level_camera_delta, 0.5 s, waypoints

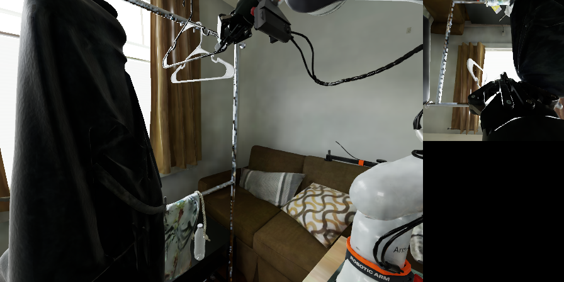R 26 -195 589, -59 47 66, -75 0 -66, 7. Camera 833, 0 17 99, 100 0 0

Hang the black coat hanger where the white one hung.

R469503535500500500493
